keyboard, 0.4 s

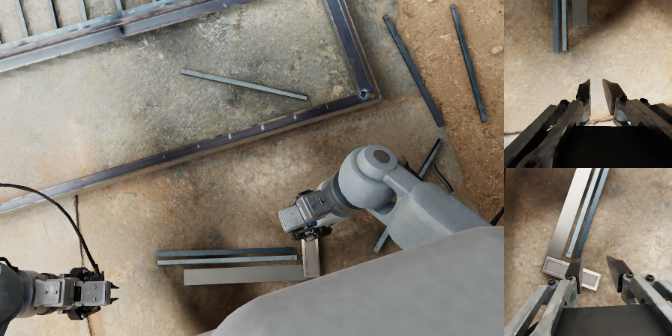R 80 1103 135, -35 92 -16, -39 1 92, 35. L -270 1102 8, 42 91 1, 3 0 -100, 18. Camera 1181, 0 97 23, 100 0 0

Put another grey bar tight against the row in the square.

R> d101 r3 w32 k1 q14 j1 L> x1
